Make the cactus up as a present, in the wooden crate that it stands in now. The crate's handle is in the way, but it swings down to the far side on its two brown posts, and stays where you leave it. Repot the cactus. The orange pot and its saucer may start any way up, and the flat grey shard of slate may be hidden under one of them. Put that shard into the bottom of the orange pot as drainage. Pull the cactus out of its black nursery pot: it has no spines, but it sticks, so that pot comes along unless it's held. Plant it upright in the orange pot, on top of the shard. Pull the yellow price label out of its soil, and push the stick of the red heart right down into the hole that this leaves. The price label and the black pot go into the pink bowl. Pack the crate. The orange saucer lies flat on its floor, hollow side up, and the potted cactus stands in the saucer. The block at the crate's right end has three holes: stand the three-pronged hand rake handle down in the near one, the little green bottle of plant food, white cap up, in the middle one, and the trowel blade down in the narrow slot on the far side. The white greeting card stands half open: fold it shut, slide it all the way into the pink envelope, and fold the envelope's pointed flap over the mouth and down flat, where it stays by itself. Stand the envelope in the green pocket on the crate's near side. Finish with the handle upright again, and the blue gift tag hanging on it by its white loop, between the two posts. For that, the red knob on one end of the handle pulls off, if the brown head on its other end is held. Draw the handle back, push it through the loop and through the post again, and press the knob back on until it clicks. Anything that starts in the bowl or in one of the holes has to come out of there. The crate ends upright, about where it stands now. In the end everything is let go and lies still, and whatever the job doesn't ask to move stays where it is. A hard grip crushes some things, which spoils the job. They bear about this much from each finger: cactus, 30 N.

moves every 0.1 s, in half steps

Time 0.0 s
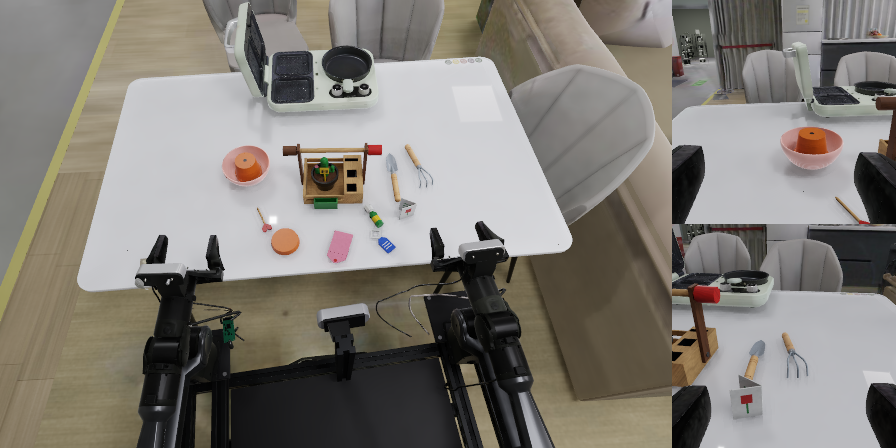C561 R563682350485513598599497515084 L420670342496501600600506504084

R488492505492494494500
R477486509483486487500
R463474518477478479500
R454462523476474474500
R446462529478470473500
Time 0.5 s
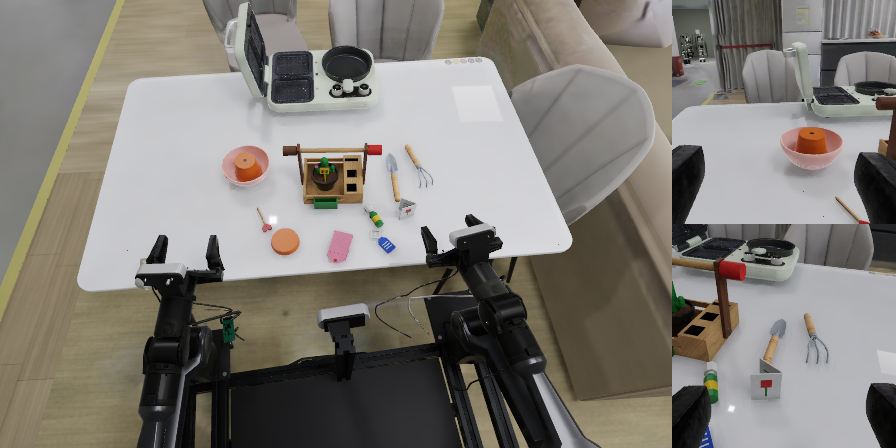C561 R556680352475530592596492528084 L420670342496501600600506504084

R442466532478468471500
R436472534478466473500
R434474536480464473500
R427480537482462475500
R423486537481460477500
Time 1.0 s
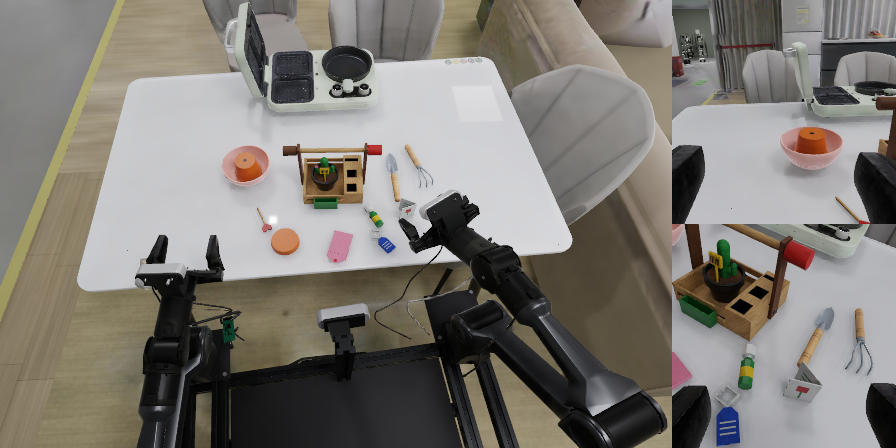C561 R543678358462552577583482553084 L420670342496501600600506504084

R418490535483458479500
R414494533485458481500
R437492520491470487500
R437496516491470491500
R431500516489466491500
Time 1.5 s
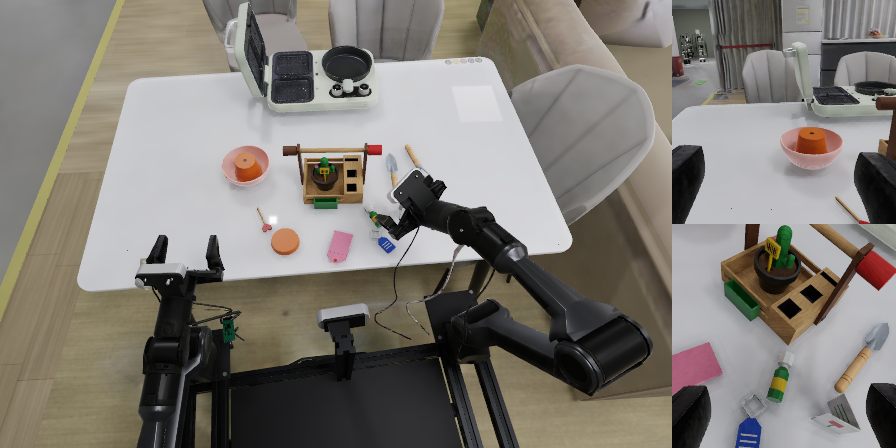C561 R529681365453566559565481573084 L420670342496501600600506504084

R437496512493470492500
R431500510492468494500
R425504507490466493500
R430502504492468494500
R426504499492466496500
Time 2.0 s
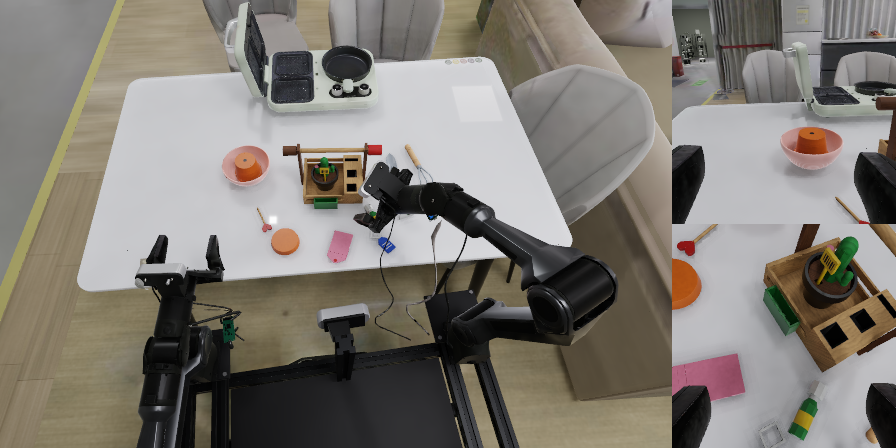C561 R515686369448574544547482586084 L420670342496501600600506504084

R422506495490466497500
R424506493490466497500
R423508489490464499500
R421508485490464501500
R421506481492462501500
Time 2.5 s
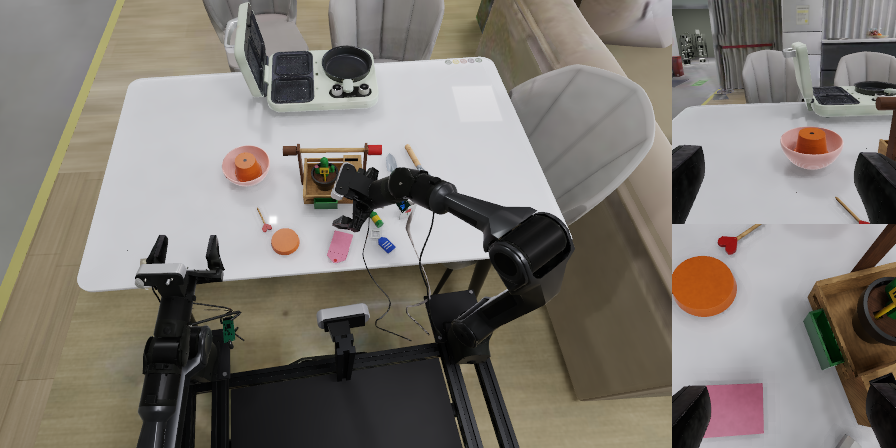C561 R502694371445579528530487595084 L420670342496501600600506504084

R419506477492462503500
R420506473492462503500
R418508469490462505500
R442490468492472507500
R444488464492472507500
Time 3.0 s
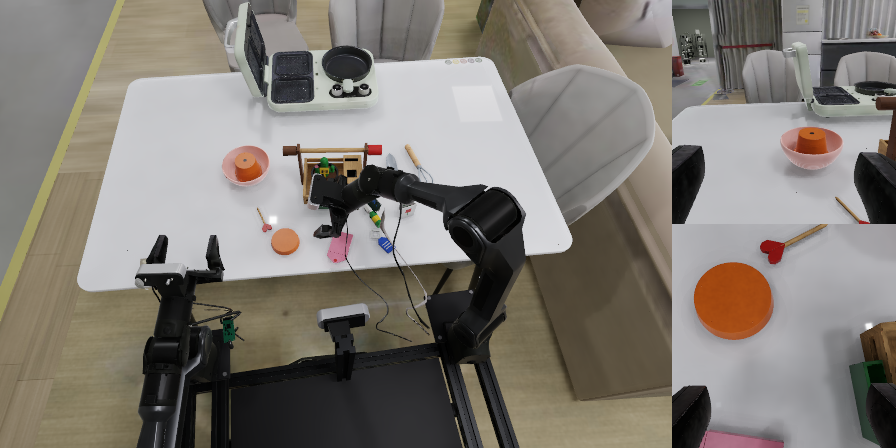C561 R487706370444582511509492599084 L420670342496501600600506504084

R438488462491470509500
R432490460491466509500
R440486460491468509500
R450476461493472512500
R458466461493476512500
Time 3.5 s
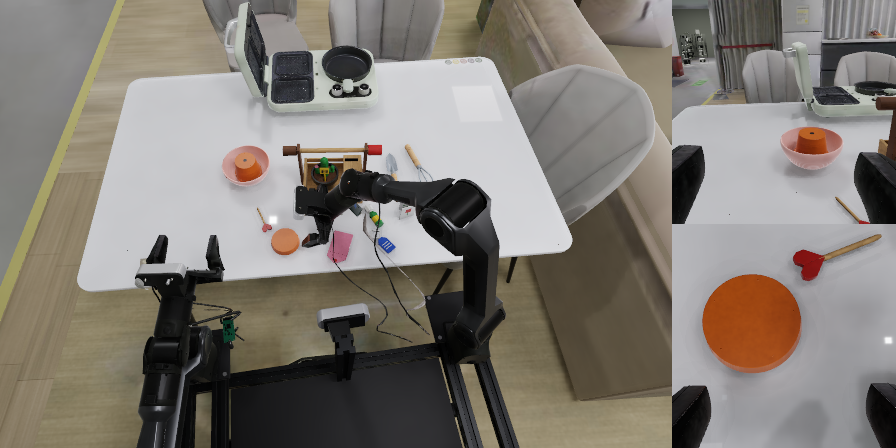C561 R478716368444583501494495600084 L420670342496501600600506504084

R462460462493480514500
R466454464493482514500
R470450464493482514500
R472446466493482514500
R474444466493482514500
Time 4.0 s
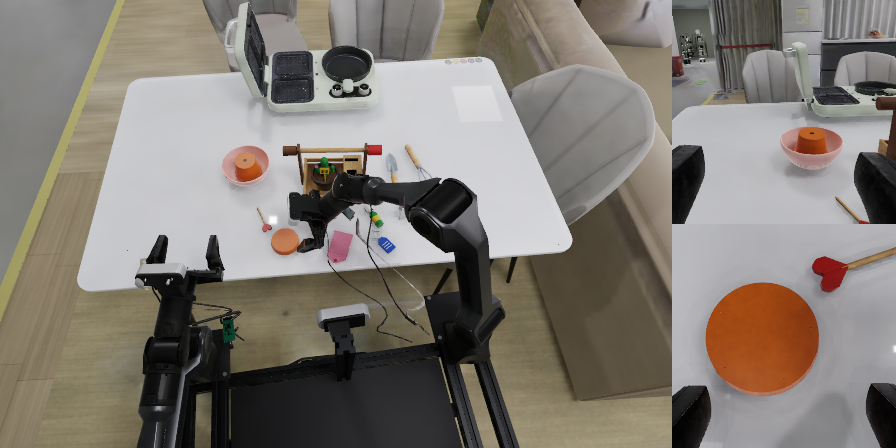C561 R474720367444583496489497599084 L420670342496501600600506504084

R474444466493484514500
R474442464493484514500
R478438467493486514500
R482434469495486514500
R484430471495488514500
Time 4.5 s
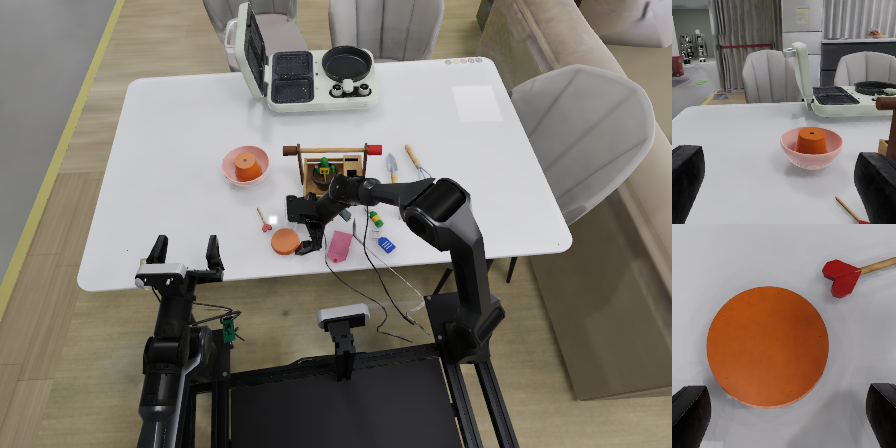C561 R472722366444583494486498599084 L420670342496501600600506504084

R484430471495488514500
R484430471495490514500
R486430471493488512500
R488436473495490512500
R491450477496492508500
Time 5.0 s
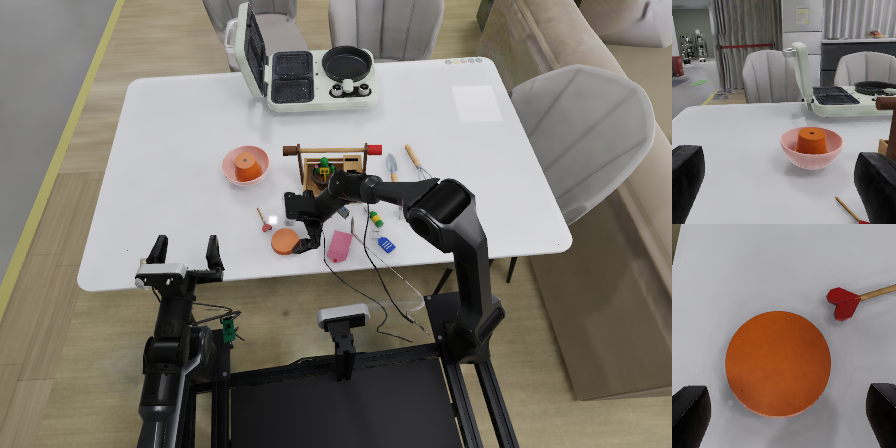C561 R471717364442581492484498599084 L420670342496501600600506504084

R497472484496496504500
R501488490
R500498494
R500500498
hold
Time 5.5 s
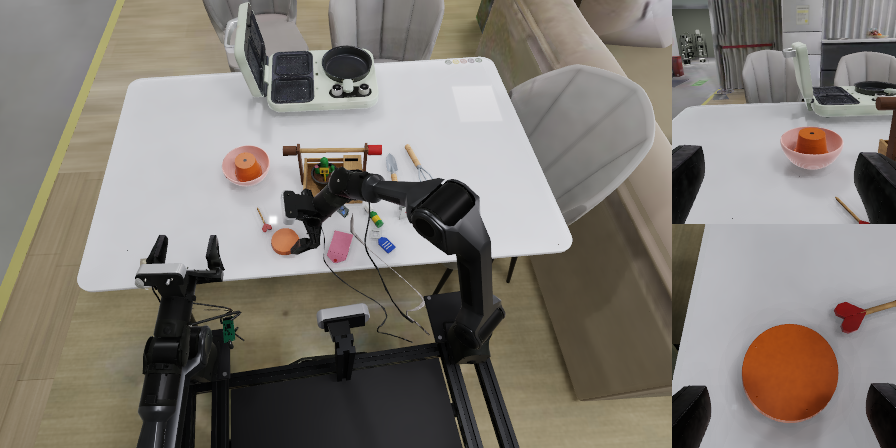C561 R470713362440579489482500598084 L420670342496501600600506504084

hold
R488516499
R478528499502498500500
R478532501
R480536503
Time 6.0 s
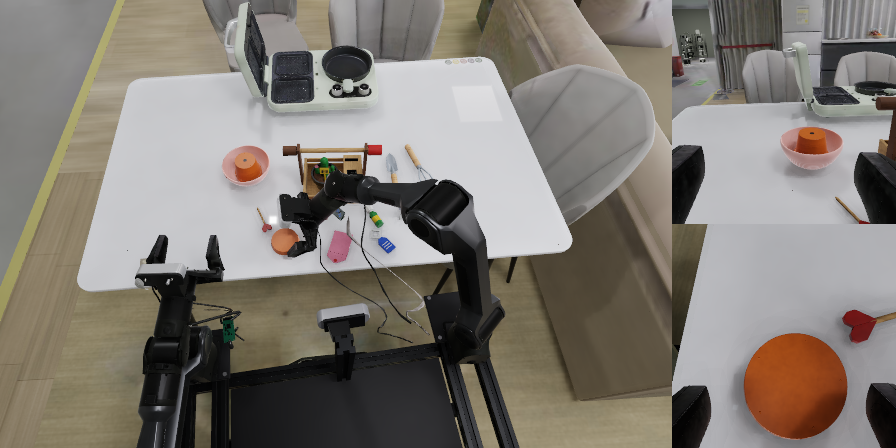C561 R467716361440579488481500598084 L420670342496501600600506504084

R482532507
R482528507
R484524507
R490518505
R490518505
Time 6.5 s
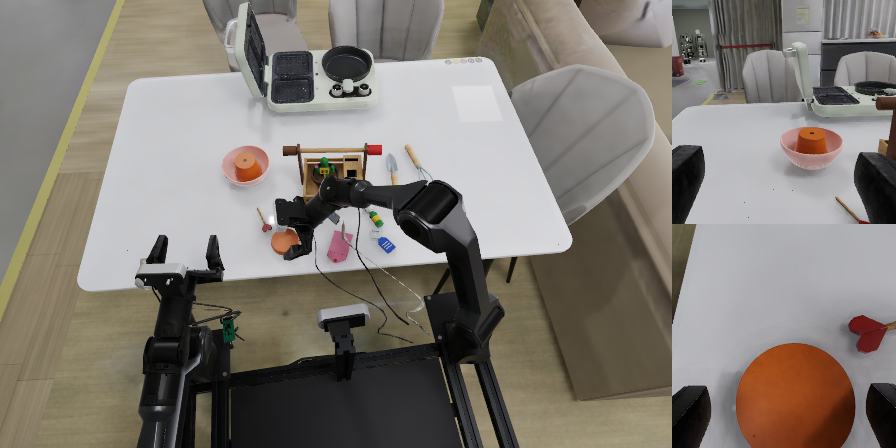C561 R465720361440579488481500598084 L420670342496501600600506504084

R490518505
R488520505
R490520505
R494514506
R496510506
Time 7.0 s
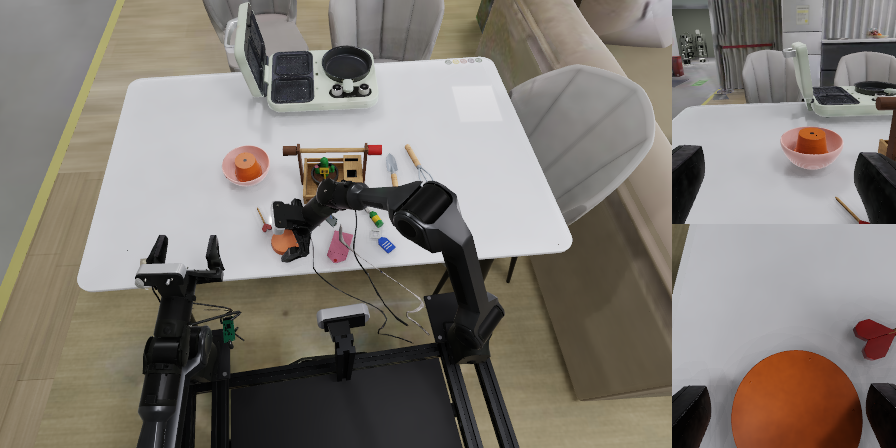C561 R463722361441580488481500598084 L420670342496501600600506504084

R498508506
R498506506
R498506506
R500506506
R500506506
R500504504
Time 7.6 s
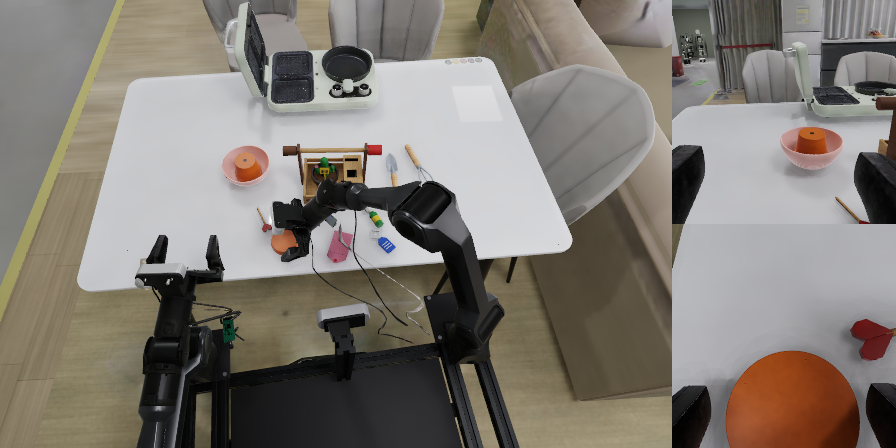C561 R463722361440580489481499598084 L420670342496501600600506504084

hold
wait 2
R500502500500500502494
R500502500500500502494
R502502500500500500489
R504502498500500498489
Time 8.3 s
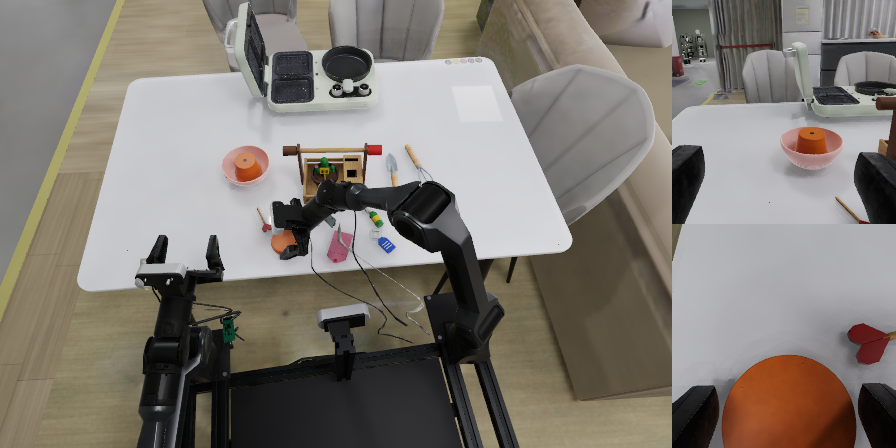C561 R462722362439579490481498598073 L420670342496501600600506504084

R504502498500500498489
R504502498498500500492
R504502498500500500494
R502502498500500500494
R502472496500500500504
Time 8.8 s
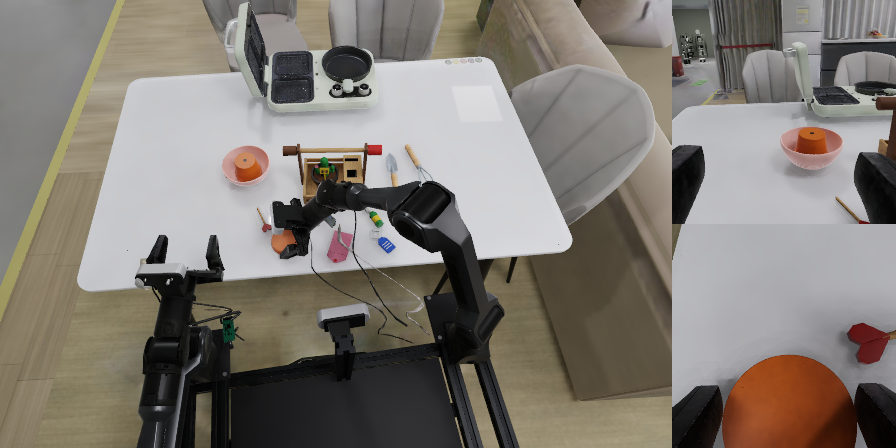C561 R462722362440579490481498598070 L420670342496501600600506504084

R504444496
R502446498
R498458498
R494474500
R494482502
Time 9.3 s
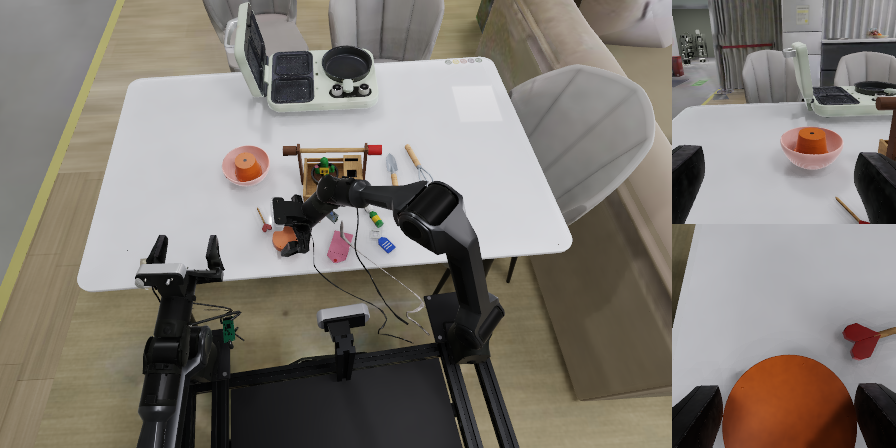C561 R464718361441580490482499598070 L420670342496501600600506504084

R494482502
R494482502
R494484502
R496488502
R498494502
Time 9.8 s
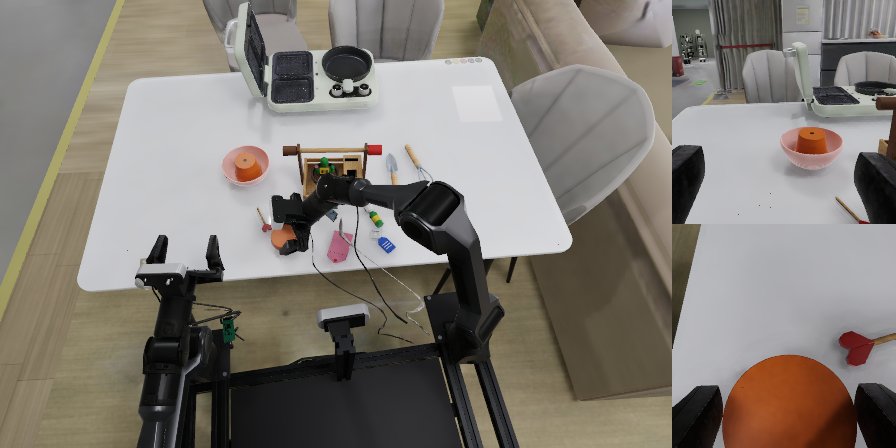C561 R463716361440579490481498598070 L420670342496501600600506504084

hold
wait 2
R502492500490506499500
R504486500480514501500
R508480501470522502500
R514478505466526502500
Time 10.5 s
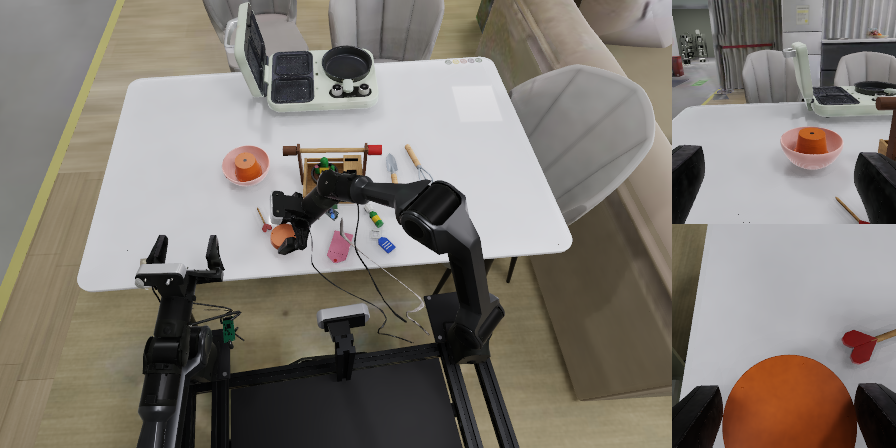C561 R463714360439578486488509599070 L420670342496501600600506504084

R514474505462530504500
R512472505460530503500
R512472503458530503500
R512472501458530503500
R510472501458530505500
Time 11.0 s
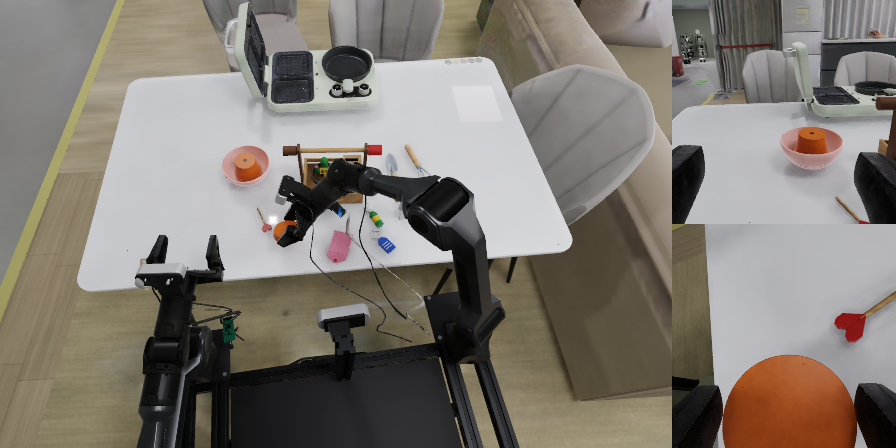C561 R466708361434573480509534594070 L420670342496501600600506504084

R510472501458530505500
R512474499458530505500
R514474497456530503500
R514476493456528503500
R514476493456528505500
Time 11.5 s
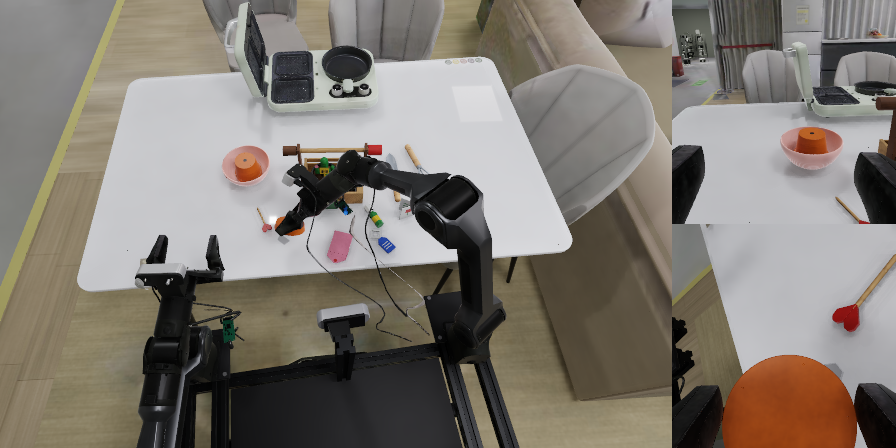C561 R467703362428566478525555580070 L420670342496501600600506504084

R512478493454528505500 L519492509498510496500
R512476493454528505500 L539484520498522494500
R512476493454528505500 L562474530499532490500
R512476493456528505500 L576460535501538486500
R509484491466518504500 L558456526505528486500
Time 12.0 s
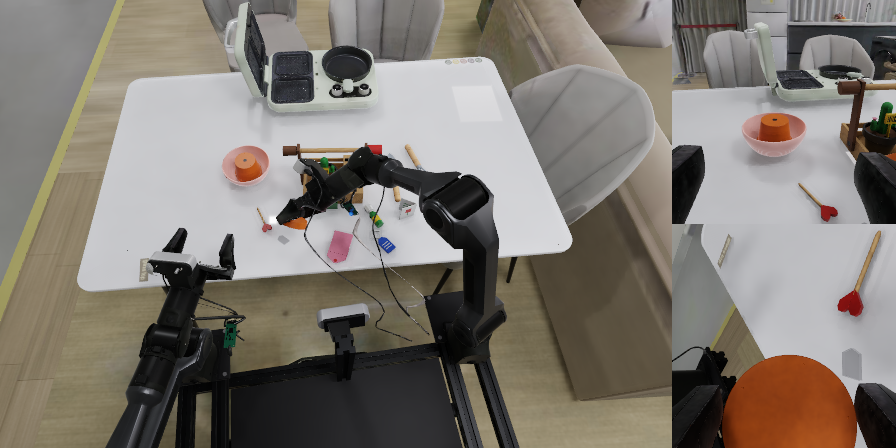C561 R470697362422558477540574554070 L429673346513509599599502487084

R509486491466518506500 L563448524507528484494
R509484491464520506500 L572440527507532482494
R509486491468516506500 L563438524509526485489
R508484493468516506500 L569436524511528483489
R509482491464518506500 L577442525507530482489
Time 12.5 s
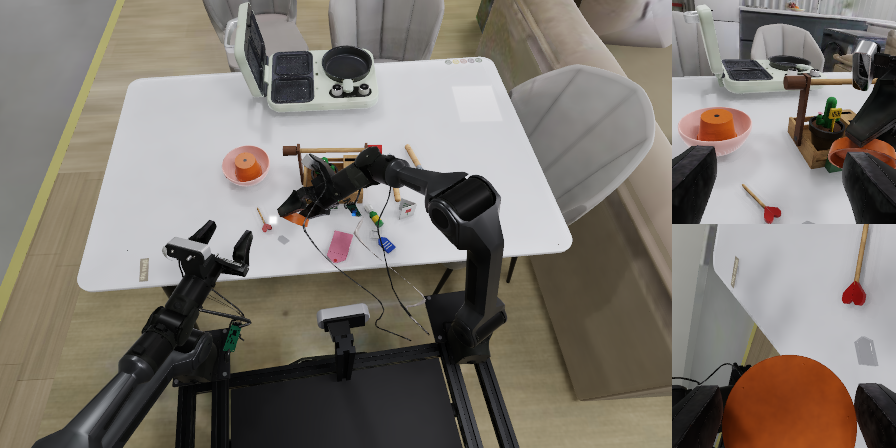C561 R471693362418553479545583534070 L442674350532513594595493468068

R509484491468516506500 L567442522509526483489
R509484491466518506500 L573444519507528482489
R509482491464518506500 L585448515507532480489
R507484490468516506500 L575448513507528482489
R506484492465516508500 L577450511507530482489
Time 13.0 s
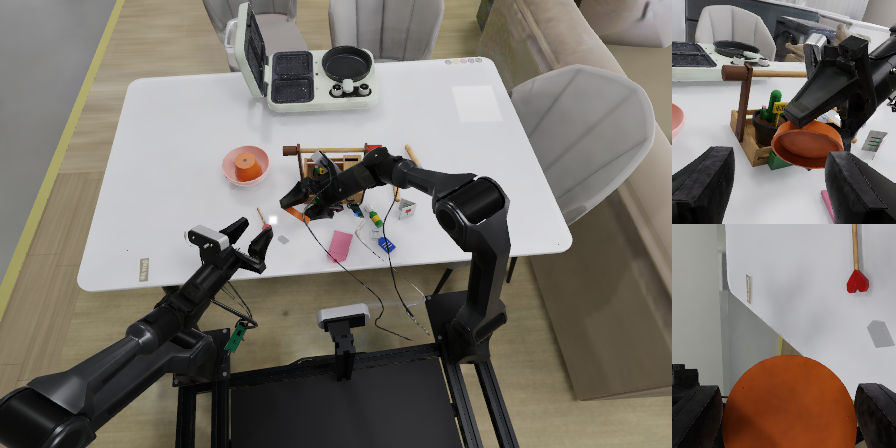C561 R472689362414549482547587512070 L456674352550516585586483453047

R508482493465518508500 L584456509505530480489
R508486493468516506500 L578456507505528480489
R509484491468516506500 L570454504507524482489
R506484492468516506500 L562454506507520482491
R506486494468516506500 L558454504507520482495
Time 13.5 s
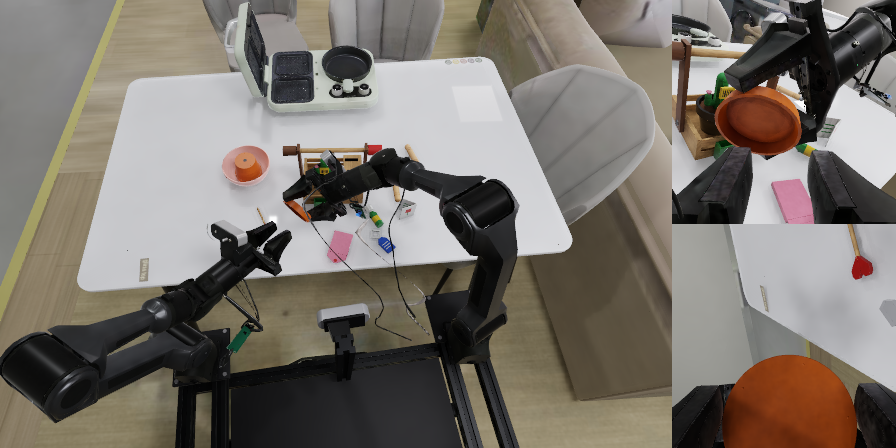C561 R473685362411544486546588490070 L469678351564518574576474441028

R504492494476510506500 L542450507511514485500
R506492496472514506500 L527448510513508487500
R508488497465518508500 L519444511515504487500
R506490496470516506500 L517444513515502489500
R506490498472516506500 L515444513515502489500
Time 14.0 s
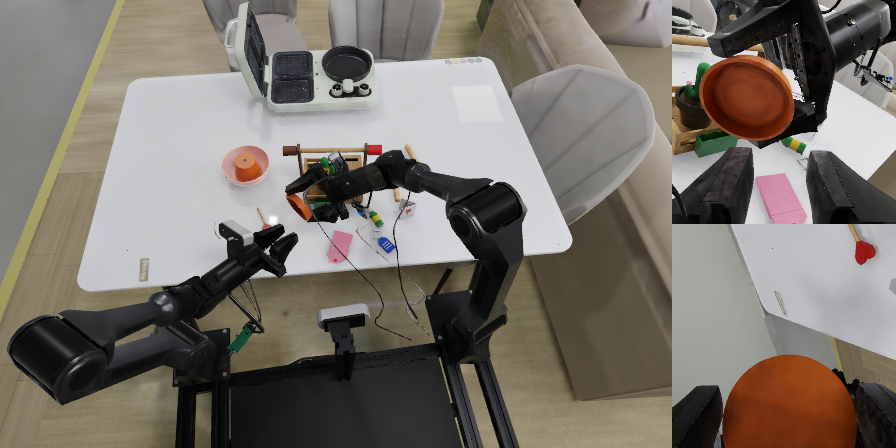C561 R474682362409541489542586472070 L472679350568519571573472438028

R506490498472516506500 L513446515515500489500
R508490499470518506500 L507456512513500491500
R504496500476512504500 L504470506508500495500
R504496500476512504500 L502482504
R506494500474514504500 L500492500
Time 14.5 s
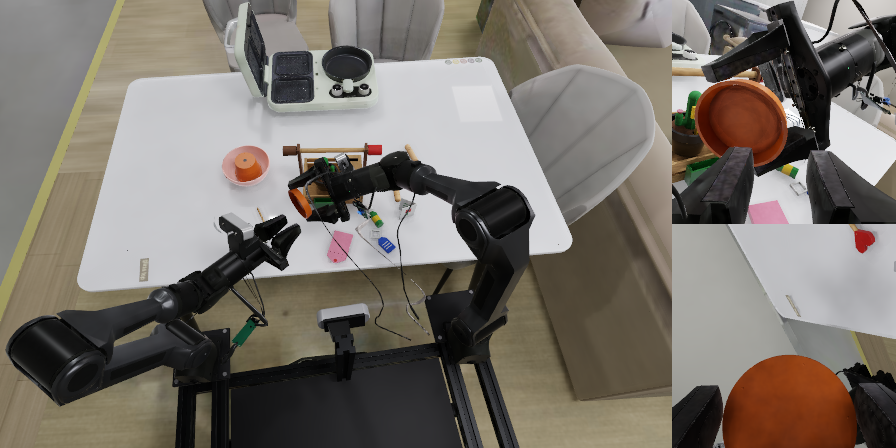C561 R475678363408539494537581455070 L474672352569511572571472436028

R506496498478512505500
R502502498484508505500
R500506500490504503500
R500508498492500503500
R500508498492500503500
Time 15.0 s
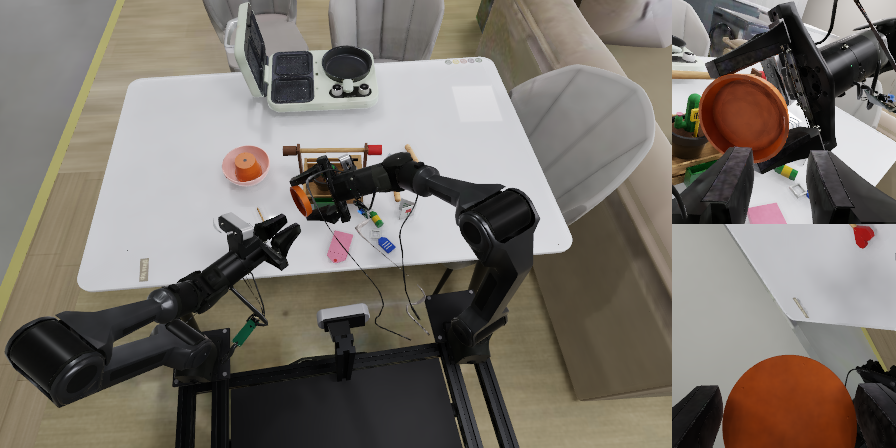C561 R476677363407538497534579449070 L474671352569511572571472436028

R498508496492498503500
R498508496494498504500
R498508496496498502500
R498508496
R500504496
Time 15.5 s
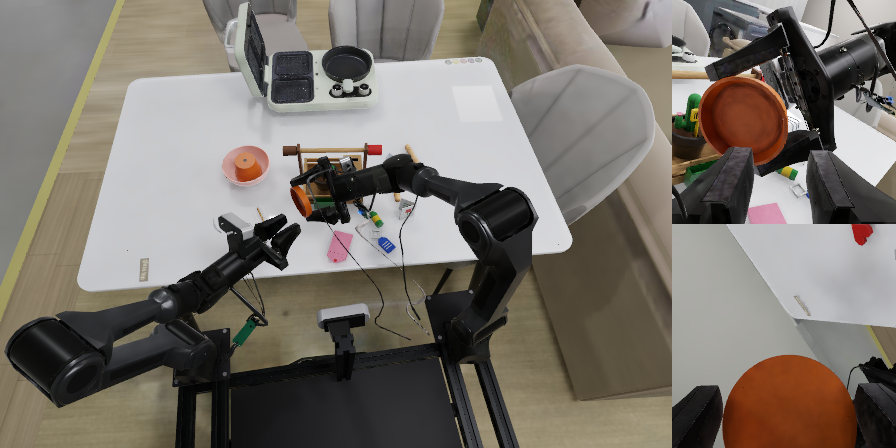C561 R476678363407537496533578447070 L474671352569511572571472436028

hold
hold
hold
hold
L513500513
L525498522
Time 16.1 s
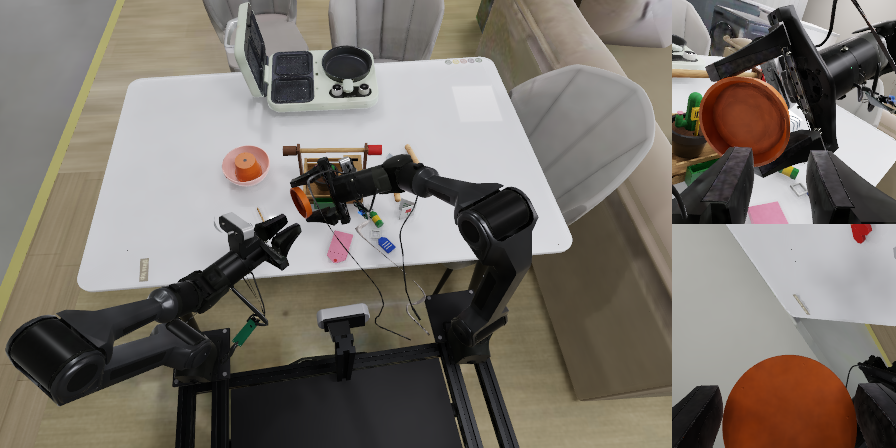C561 R476678363407536496533578447070 L475672353569512572572473436028

L530494528502500498500
L528490526
L523488517
L521488515
L519488513
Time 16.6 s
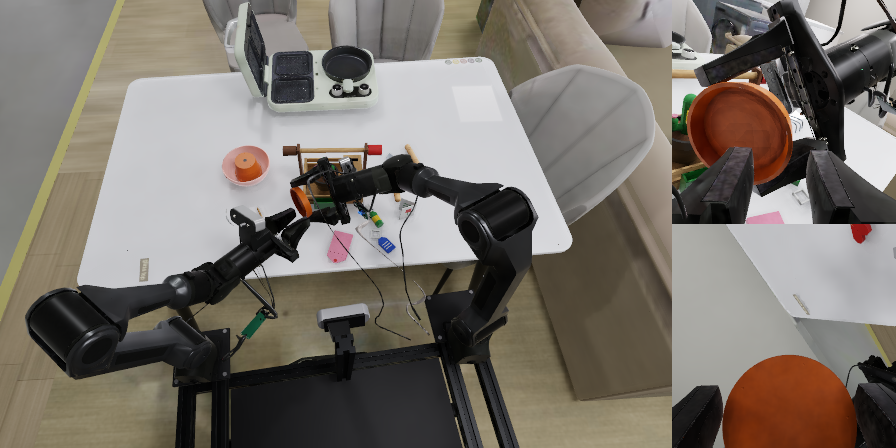C561 R476678363407536496533578447070 L478673357568513572572473437027

L519488513
L519486513504500494500
L519486513504500494500
L517486511504500496500
L512486507504502496500
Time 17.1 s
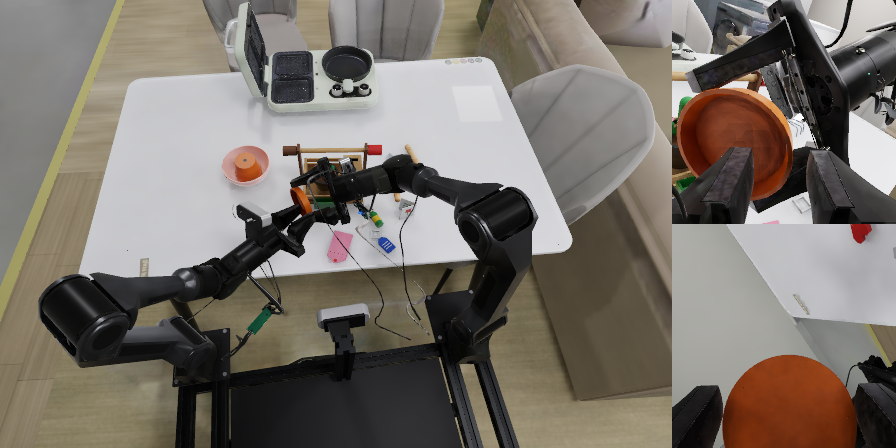C561 R476678363407536496533578447070 L481673359568513573573472437027

L510486503504502496500
L508488503
L506488500504502496500
L506488500504502496494
L506486500504502496494
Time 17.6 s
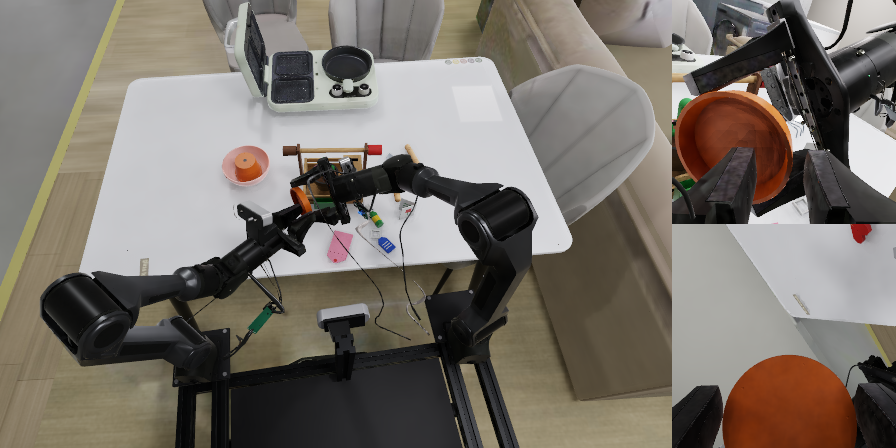C561 R476678363407536496533578447070 L481673360568512573573472437023

L506488500504502496489
L504492500502502498489
L504496498502502498491
L502498498500502500493
L502500498500502500495
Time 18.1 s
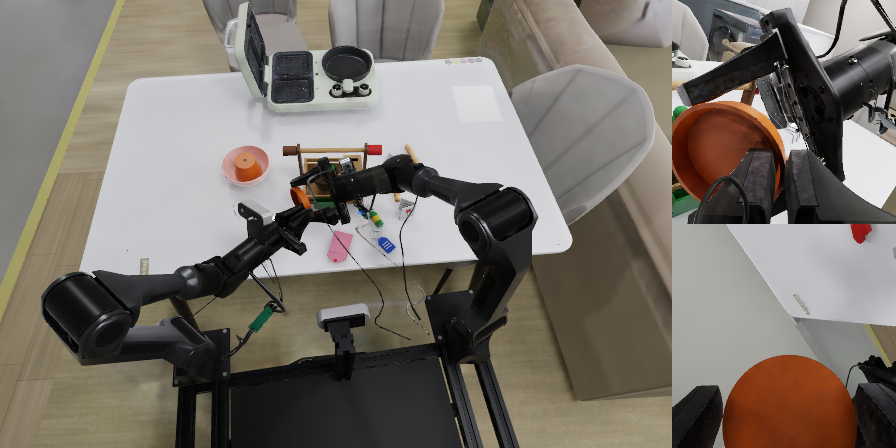C561 R476678363407536496533578447070 L482671360569510572571472436004

hold
hold
hold
hold
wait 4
R500500500500500500514
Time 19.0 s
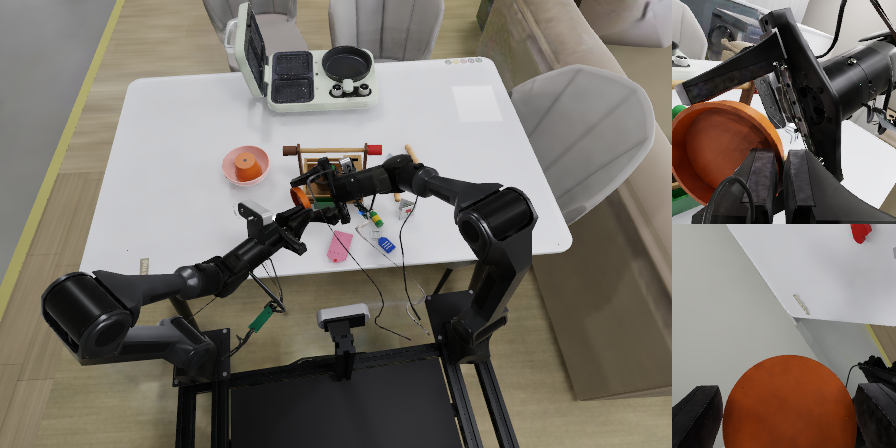C561 R476678363407536496533578447073 L482671360569510572571472436003

R500500500500500500514
R520492501500500500508
R542484503
R558478504
R562474500
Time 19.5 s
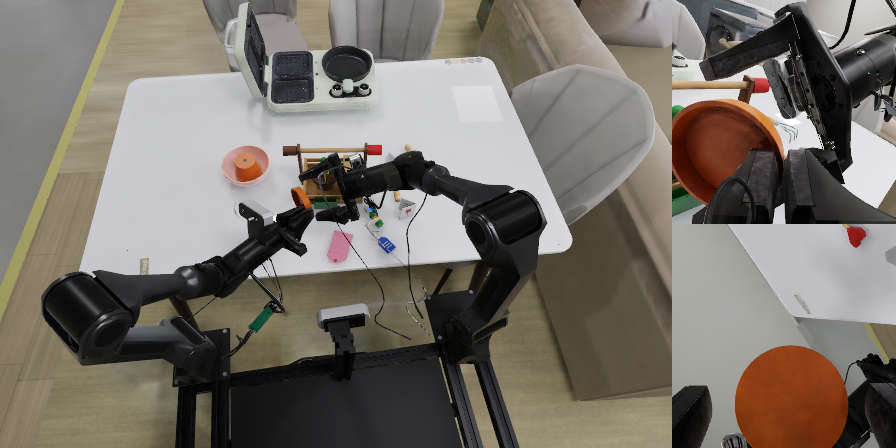C561 R482675364407536497532579447083 L483671359569510571571473435002

R540484499 L491512515501494510500
R520494495 L482522529503490522500
R506500496 L473534542502486534500
L467540552501484540500
L461544554499484544500
